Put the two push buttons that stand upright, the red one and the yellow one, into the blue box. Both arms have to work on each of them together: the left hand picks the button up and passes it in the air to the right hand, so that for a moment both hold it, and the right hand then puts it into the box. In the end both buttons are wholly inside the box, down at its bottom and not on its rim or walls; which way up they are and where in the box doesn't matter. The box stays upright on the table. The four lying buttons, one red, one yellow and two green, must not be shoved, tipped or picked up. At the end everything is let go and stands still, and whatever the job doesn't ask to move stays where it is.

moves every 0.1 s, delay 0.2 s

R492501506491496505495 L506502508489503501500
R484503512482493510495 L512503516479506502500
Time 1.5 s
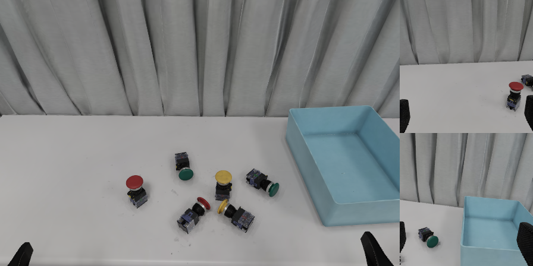C541 R568585298491500600599493509101 L427592299505513599600500495101

R480499514477492516493 L520501525473508503494
R479489514479495521495 L524499530472509503494
R479486515480498523494 L528501536471509504493
R479487516480500524495 L530502540470509504495
R479487516479502525493 L535504548470508505492
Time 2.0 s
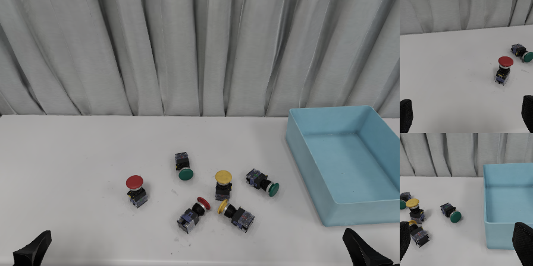C541 R561590302482527595598514515092 L433594306512544589599501486095

R479487516479503525495 L540506553470508506494
R478488517479504524494 L545511556471507506490
R477488517480505524495 L545515557472506506493
R477488517480506524493 L541520551475504505491
R477488517480508524495 L537523544478504505494
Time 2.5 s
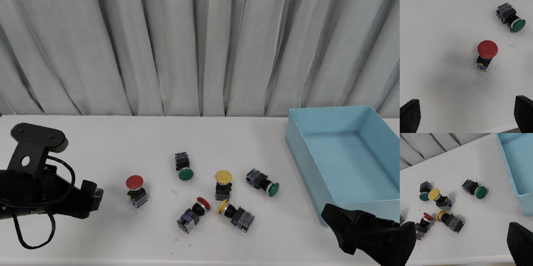C541 R554591307473549583587549499082 L449599329514579559597502474081

R474488518481506522492 L527524530482502504494
R472489519482505519494 L519523518486502503500
R479488513489502512500 L510508505492501502500
R487487507496500507500 L505494496496501501500
R493487502500499503500 L502484492
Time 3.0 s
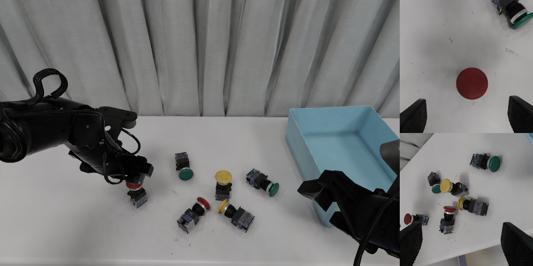C541 R545592314465564569569567472071 L461615348510593535595501470071

R495486501502498502500 L501481491
R496485501502498502500 L501482491
R496486501502498501500 L501482491
R497488501 L500483492
R499492500 L500486495
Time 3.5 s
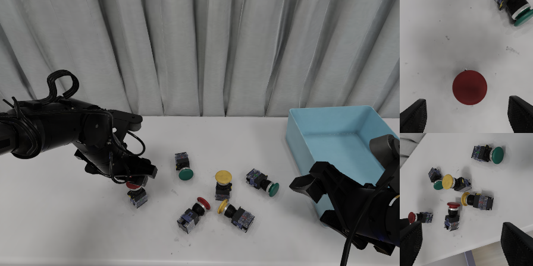C541 R543591315463565566566569469071 L462616348509594532595501470071

R500496499 L500493498
R500498499 L501497499
hold
hold
hold
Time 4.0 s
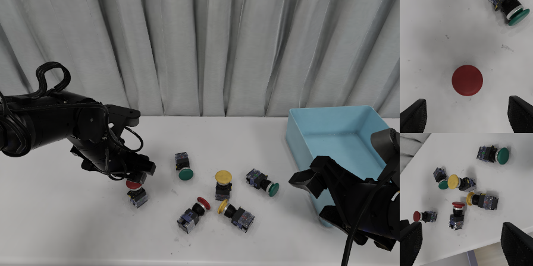C541 R542589315462564567566570470071 L462613347509594532595501469071

hold
L501510504
L502521508
L503530511501499499500
L503537512
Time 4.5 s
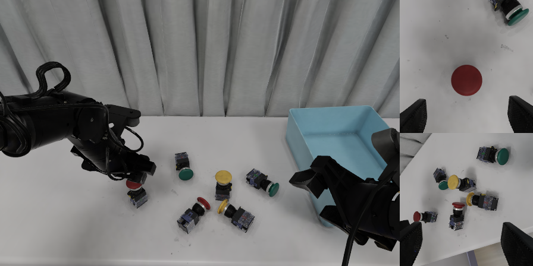C541 R542589315462564567566569470071 L462613347509594532595501469071

L502537510
L501534509
L499524506
L498515503
L498509501
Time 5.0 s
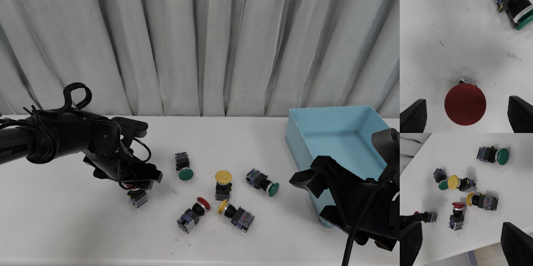C541 R542589315462564567566569470071 L464624351510594533595501469071

L497507500
L497507500
L497507500
L498506500
L498504499
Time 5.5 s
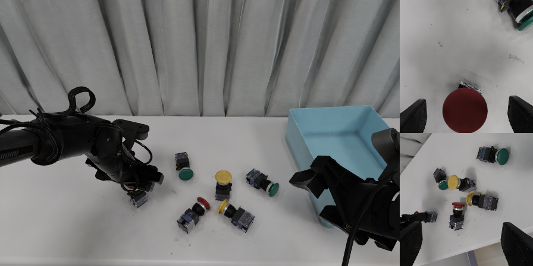C541 R542589315462564567566569470071 L464625352510594533595501469071

L499502500
hold
hold
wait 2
L500500500500500500460
L500500500500500500460
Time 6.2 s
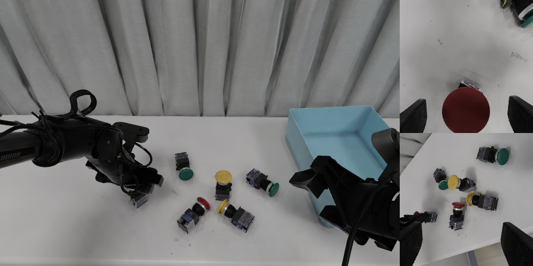C541 R542589315462564567566569470071 L464627351510594533595501470071

L500500500500500500469
L500500500500500500487
L500499500500500500488
L500500500500500500488
hold
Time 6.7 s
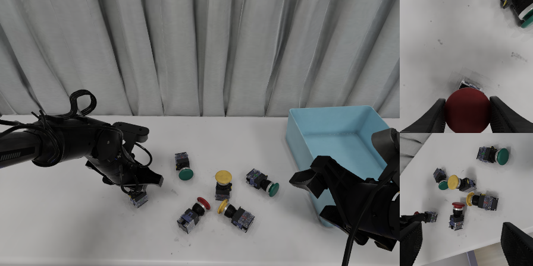C541 R542589315462564567566569470071 L464627351510594533595501470037

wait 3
R491500507494502506500 L500486500503500499490
R481501514487504511500 L500472500506500497490
R476503517480507516500 L503454499510498493490
R475506514476509520500 L507440500514496490490
R476507510475510521500 L513443498512491484490
R476506509474511522500 L518452497510487479490
R477505509474512522500 L526462493506485475490
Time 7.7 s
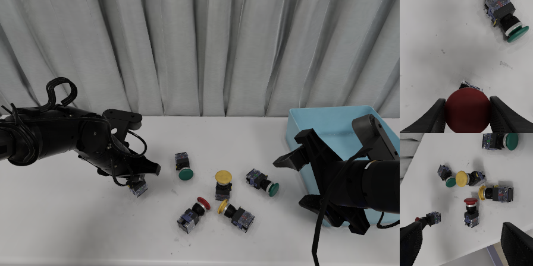C541 R535589323456569557548572450071 L465612351517589543596495474037

R478504509473512522500 L532467491504485473490
R477503508473511523500 L539471489502486473490
R476503507473510523500 L542473489501486472490
R475502506473510523500 L544475488499486472490
R475500505472510523500 L545475488498487471490
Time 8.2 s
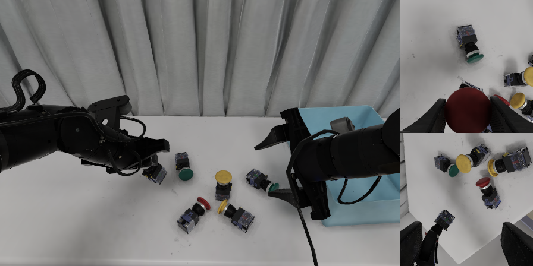C541 R527590330447572545520563425071 L475603346532581550594466494037

R472498505474507521500 L545475488497487471490
R469497505476504520500 L544474488496487472490
R477495499483501515500 L541475489497491477490
R484494492489499510500 L538476490499495482490
R490491486494497507500 L525480496502498489490
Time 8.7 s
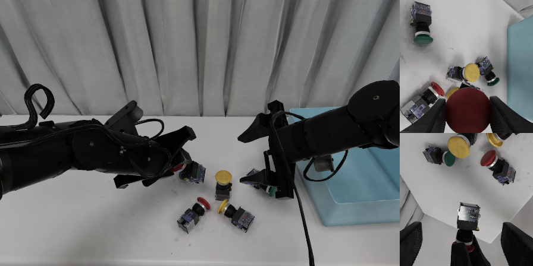C541 R519593338437570534495540408071 L492597340550570551576436514037

R491491485495497506500 L514483501503499493490
R491491485496497506500 L507485505504499495490
R491491485496497506500 L505485506505499496490
R493492486496497505500 L505486506505499497490
R495494488497497503500 L504486506505500498490
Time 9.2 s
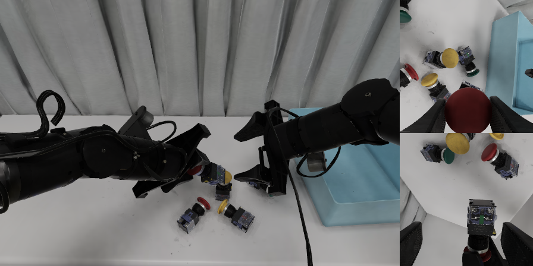C541 R518593338435568532492536407071 L499595336555567550568429520037

R498498492498498502500 L504488504504500498490
R499500496 L503491503503500499490
L502494501
L501496500
hold
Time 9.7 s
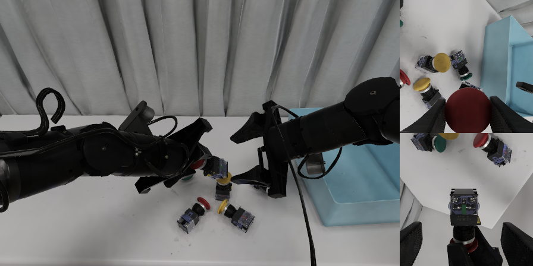C541 R516591335431567529493533406071 L500593338556564552567427518037

hold
hold
hold
R490509505502500500500
R479517509503500500500
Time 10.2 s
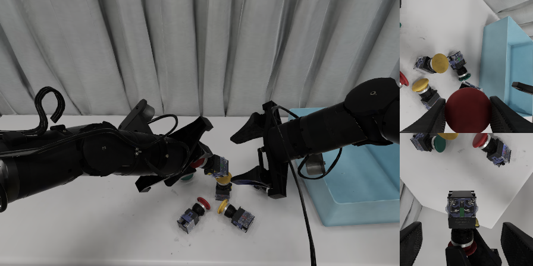C541 R516591335431567528493533406071 L500592338556564553567427517037

R475522511
R475523512
R484515509501501499460
R493508506501501499460
R497502505502501499460
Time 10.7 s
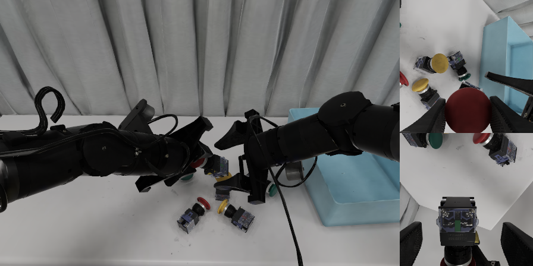C541 R508597337430566528494534406064 L500592338556564553567427517037

R498500503502500499477
R498500502501500499481
R498501502501500499481
R498500502501500500481
R499500502
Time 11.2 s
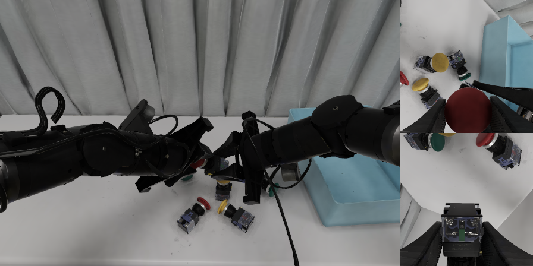C541 R508598338431566530493535407034 L500592338556564553567427517037

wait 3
L500500500500500500534
L500500500500500500534
L500501500500500500523
R500497499 L500503498
R501497499 L500504498
R501497499 L500504498
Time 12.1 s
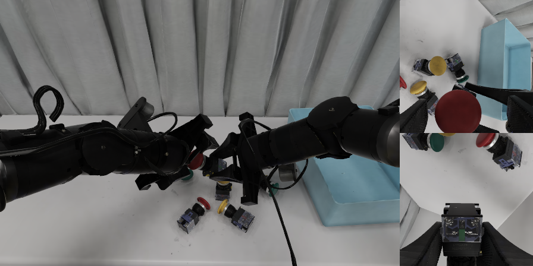C541 R507599338431566530494535407034 L500591338556563554566427516069

R501498499 L500503498
R501498499 L488491487
R501498499 L477479477
R516501507499503498490 L479483480
R531503515499507497490 L487494489
R550506525500508492490 L493506497498500502500
R561507530500507487490 L495510499497500502500
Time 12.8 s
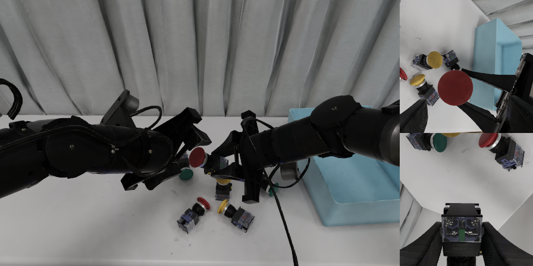C541 R509599340432566532492536407034 L496583333558561554565425514069

R568508533500504483490 L501518505499504508500
R571511534499503480490 L507526510499508513500
R573514534498503478490 L511530514503514519500
R573514534498503477490 L512531516505518523500
R574513535498504476490 L513529515507521524500
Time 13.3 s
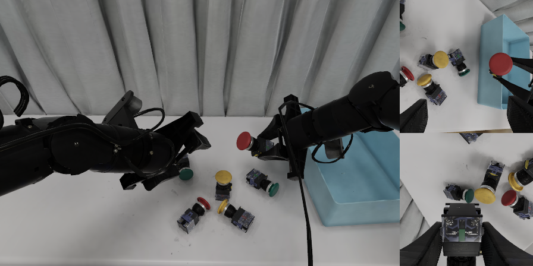C541 R535600353448577537491539408034 L497587334556565551571430512069

R576512535498504475490 L514528514508522525500
R577511535498505474490 L513528513508523525500
R578509536498506473490 L513527513508523524500
R574508534499506475490 L512526513508523524500
R571505532500507477490 L512525512508523524500
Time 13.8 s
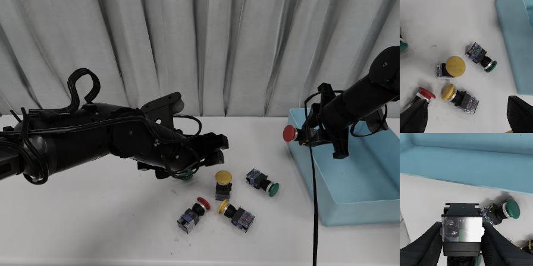C541 R563605367475590536499537407034 L502598341547577544588456483069

R562503526501507483490 L512525512508524524500
R554500523502508487490 L511524512508524524500
R537496515503506491490 L511525513507521521500
R523493508503503493490 L512525514506518519500
R514491504503501494490 L507516509504511512500
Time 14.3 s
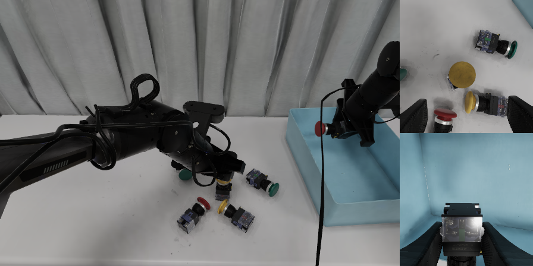C541 R585610378495594534499534406034 L508609347535585539586487451069

R512490504503501494490 L502506503502506507500
R512490504503501494490 L498498500501503504500
R512490504503501494490 L498494500501502502500
R510491503503501495490 L497494499
R507493502503500497490 L497495499
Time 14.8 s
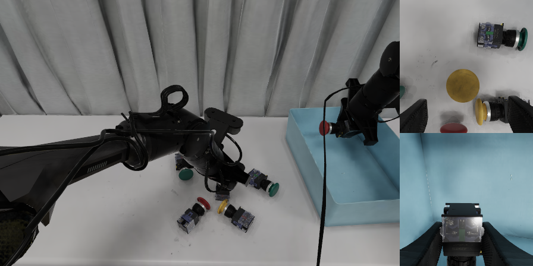C541 R588610378498594534498534406034 L511616350530587538580498441069

R504494502502500498490 L497496499
R502495502 L498495499
R501497502 L499495500
R500498502 L500495500
R500498502 L500496500
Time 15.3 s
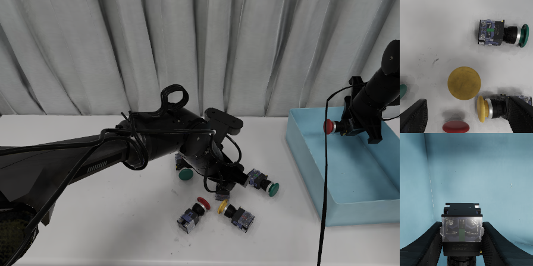C541 R590609379501594535499535406034 L510616349529588537580500440069

R500498501 L500497500
hold
hold
hold
hold
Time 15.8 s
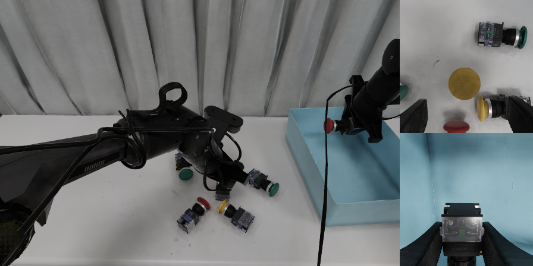C541 R590608379501593536499536407034 L510615350529588538580500440069

R499515500 L503509504
R499530500498500501490 L505518508
R499547499496500501490 L507525512501499501500
R499558497493500502490 L508532514
R499558496493500502490 L508531514
R498553496494500502490 L508527512
R498542496496500502490 L506517508
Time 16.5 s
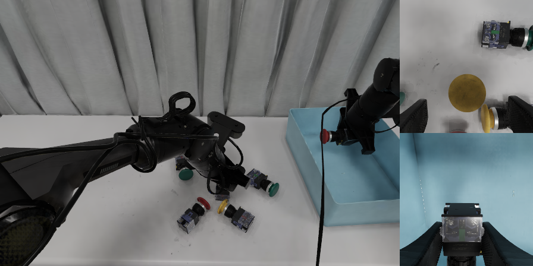C541 R590620379501594534498534406034 L512621352528588538580501440069

R498534496 L504509505
R498523496 L502504504
R498515496 L502502504
R498510495 L501502502
R498509495 L500502501
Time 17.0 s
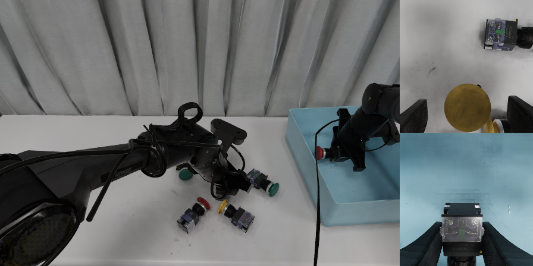C541 R590632379501595532498532405034 L513626354528588539580501440069

R498509494
R498508495
R498506497
R499503498
hold
